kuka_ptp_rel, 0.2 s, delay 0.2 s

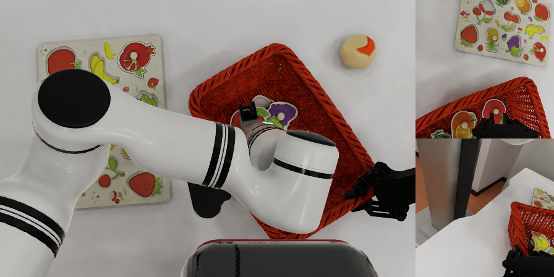R joints 15 76 -125 -72 -65 -73 40, 174 -174 80, -20 72 -67, 81 51 31, 14. L joints -84 -118 -32 -80 -50 89 -26, 285 -10 78, 30 3 -95, 94 17 30, 20. Camera 139 39 851, 17 2 -99, 1 -100 -2

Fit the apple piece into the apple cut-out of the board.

R: GRIP(10.2)
L: PTP_REL {A1 0.17, A2 -0.16, A3 0.39, A4 0.51, A5 0.12, A6 -0.55, A7 0.11}
L: GRIP(20.3)
